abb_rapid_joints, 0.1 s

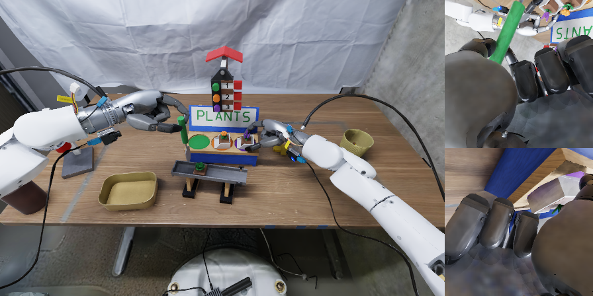R joints -48 -33 -21 -89 -22 8 15, 572 -61 85, 2 61 -80, -100 4 0, 67, tips -79 -127 220, -78 -208 222, -31 -144 124, -10 -148 122, 4 -150 110. L joints 62 56 3 -109 -16 -25 -31, 427 127 286, -21 -83 -52, 97 -25 1, 13, tips -47 149 222, -46 172 223, -23 143 133, -4 147 129, 10 155 118. Camera 42 15 612, 69 3 -73, 3 -100 -1
T_ROB_R: MoveAbsJ [-48.4,-32.6,-21.5,-89.3,-22.3,8.3,15.5], vmax, fine, tool0;
T_ROB_R: g_MoveTo 67.2;
T_ROB_R: Set_thumb [-79.0,-127.0,220.5];
T_ROB_R: Set_index [-78.4,-207.7,221.7];
T_ROB_R: Set_middle [-31.4,-144.0,123.9];
T_ROB_R: Set_ring [-9.9,-148.0,121.6];
T_ROB_R: Set_little [4.5,-149.5,110.3];
T_ROB_L: MoveAbsJ [62.1,56.0,3.1,-108.5,-16.0,-25.3,-31.0], vmax, fine, tool0;
T_ROB_L: g_MoveTo 13.2;
T_ROB_L: Set_thumb [-47.1,149.0,222.1];
T_ROB_L: Set_index [-45.8,171.6,223.0];
T_ROB_L: Set_middle [-22.8,143.5,132.9];
T_ROB_L: Set_ring [-3.7,147.4,129.4];
T_ROB_L: Set_little [10.5,154.5,117.6];

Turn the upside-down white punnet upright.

T_ROB_R: MoveAbsJ [-48.6,-32.9,-21.2,-89.6,-22.1,8.4,15.5], vmax, fine, tool0;
T_ROB_R: g_MoveTo 70.5;
T_ROB_R: Set_index [-78.1,-206.9,221.8];
T_ROB_R: Set_middle [-31.4,-143.9,124.0];
T_ROB_L: g_MoveTo 0.0;
T_ROB_L: Set_thumb [-47.5,148.7,222.3];
T_ROB_L: Set_index [-46.0,172.2,223.2];
T_ROB_L: Set_middle [-22.8,143.4,133.0];
